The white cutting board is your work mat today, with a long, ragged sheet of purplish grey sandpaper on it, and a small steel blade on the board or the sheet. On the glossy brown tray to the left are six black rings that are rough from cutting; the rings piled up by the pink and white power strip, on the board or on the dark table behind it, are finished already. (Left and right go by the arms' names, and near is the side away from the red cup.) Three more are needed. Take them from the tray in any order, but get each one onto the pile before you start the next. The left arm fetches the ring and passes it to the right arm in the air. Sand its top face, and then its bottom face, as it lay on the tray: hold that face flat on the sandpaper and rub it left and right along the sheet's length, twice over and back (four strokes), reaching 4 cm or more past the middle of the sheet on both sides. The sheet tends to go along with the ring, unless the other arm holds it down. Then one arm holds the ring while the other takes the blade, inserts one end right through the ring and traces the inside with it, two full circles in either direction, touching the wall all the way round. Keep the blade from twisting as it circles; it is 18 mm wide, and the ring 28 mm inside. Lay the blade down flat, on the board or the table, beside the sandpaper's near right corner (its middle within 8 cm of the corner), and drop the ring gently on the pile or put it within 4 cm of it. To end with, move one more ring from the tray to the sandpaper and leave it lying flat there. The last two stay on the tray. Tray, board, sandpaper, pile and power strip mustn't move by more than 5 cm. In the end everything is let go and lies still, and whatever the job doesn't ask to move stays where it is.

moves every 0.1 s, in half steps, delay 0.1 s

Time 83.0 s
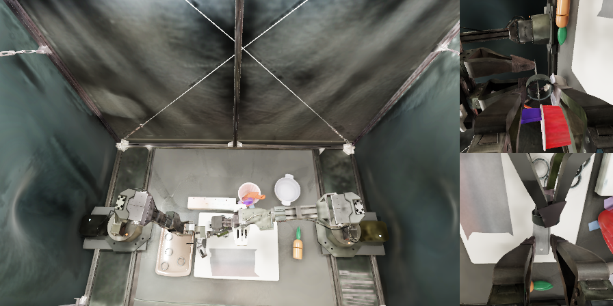C564 R517775299501600500503500600017 L511776297600501499499600497030

R500496493 L499502506
R501496494 L499504506
R501498494 L499504506
R501498497 L499504506
R499498496 L499504506
R499498496 L499502506
R499498496 L499504506
R499498496 L499502506
R499498496 L499500506
L499502506
L499502506
L498502504
L498502504
R501506512 L499502506
R501512523 L499502506
R516512523 L499502506
R529508522 L499500506
R544508519
R550506517
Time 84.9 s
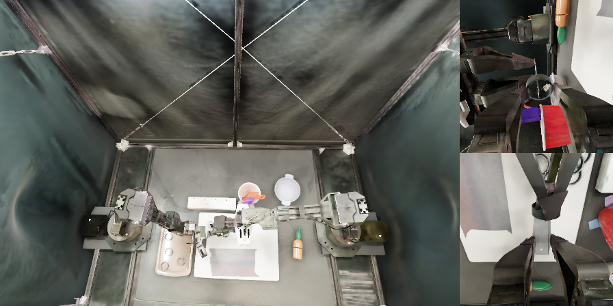C564 R519775299500600500501500600017 L511777297600501499499600497030

R552508516 L499500498500502500490
R552512516
R542524513502496496490 L500500483497506507490
R534532508504488495490 L500502471495508513490
R535544491504476495490 L497498473491508518490
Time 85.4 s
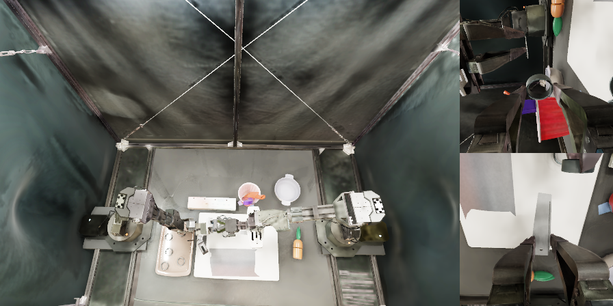C564 R530775296500600498497502600017 L511779302600505502495600496030

R536550478504468495490 L496496476487506521490
R527544489505478497490 L497494478491506516490
R525544488503478498490 L497496478492506517490
R529548483503472498490 L495496479489506519490
R524542493505478497490 L497494481493506514490
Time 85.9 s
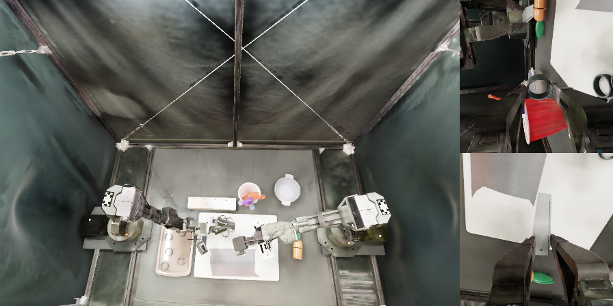C564 R536781286500600498473502596017 L510781301598522501479597488030

R526546485505474497490 L498496482491504516490
R529550483505470497490 L498496482491504518490
R522544493504478495490 L503488483492504513490
R523544487503474498490 L505486487493504514490
R527552482503470498490 L505488487492502517490
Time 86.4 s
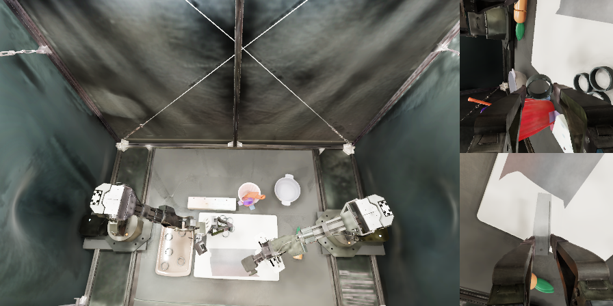C564 R542787276500600499451501587017 L507784300593537499463591481030

R522544493505478497490 L508486487493502512490
R524546486504476495490 L508488487495502513490
R528554484504470495490 L508488487492502517490
R526558485505470497490 L507488488491500523490
R522558490507476496490 L505488489491498523490
